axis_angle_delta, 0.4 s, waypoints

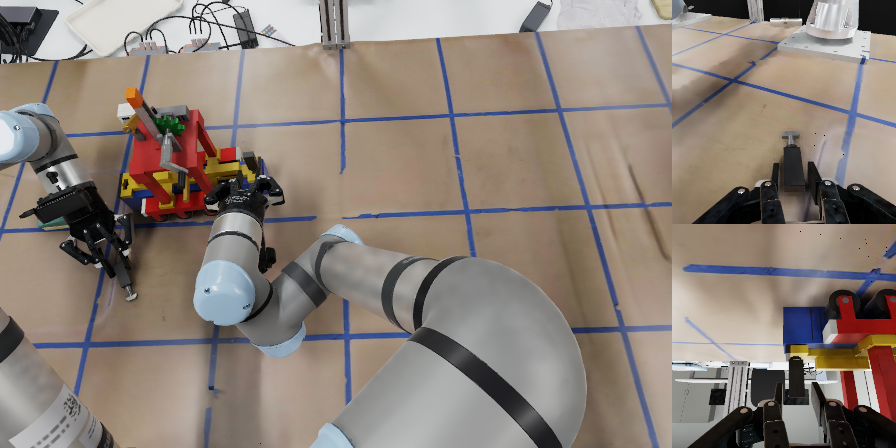R 590 166 114, 88 6 -48, -7 100 -1, 32. L 454 436 21, -72 -35 -60, -44 90 -1, 32. Camera 178 -25 797, 41 4 -91, -2 -100 -6

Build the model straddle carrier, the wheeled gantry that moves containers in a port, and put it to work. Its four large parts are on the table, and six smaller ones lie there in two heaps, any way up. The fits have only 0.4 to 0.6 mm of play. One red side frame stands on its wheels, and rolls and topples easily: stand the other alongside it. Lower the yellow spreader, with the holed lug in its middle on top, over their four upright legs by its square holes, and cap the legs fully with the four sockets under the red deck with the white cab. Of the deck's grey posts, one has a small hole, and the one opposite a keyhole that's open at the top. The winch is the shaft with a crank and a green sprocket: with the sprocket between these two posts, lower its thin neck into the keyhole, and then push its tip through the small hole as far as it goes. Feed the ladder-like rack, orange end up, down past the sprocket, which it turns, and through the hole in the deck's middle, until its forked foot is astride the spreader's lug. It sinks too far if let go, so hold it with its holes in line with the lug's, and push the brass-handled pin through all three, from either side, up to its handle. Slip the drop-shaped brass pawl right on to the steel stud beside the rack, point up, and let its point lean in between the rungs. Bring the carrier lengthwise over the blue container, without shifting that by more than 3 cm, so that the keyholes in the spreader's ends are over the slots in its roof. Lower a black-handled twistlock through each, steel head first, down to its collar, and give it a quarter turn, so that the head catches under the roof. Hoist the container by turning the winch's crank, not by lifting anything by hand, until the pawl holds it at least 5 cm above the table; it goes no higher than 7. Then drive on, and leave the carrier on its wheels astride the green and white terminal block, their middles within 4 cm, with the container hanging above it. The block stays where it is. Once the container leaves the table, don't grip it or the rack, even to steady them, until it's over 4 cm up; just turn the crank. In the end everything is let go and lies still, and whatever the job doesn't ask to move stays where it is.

right position: 0.0 0.0 -0.1; rotation: -0.39 0.92 -0.05 0.1; gripper: 3.2
left position: -0.5 -0.2 -0.3; rotation: 0.42 -0.88 0.21 0.2; gripper: 0.0
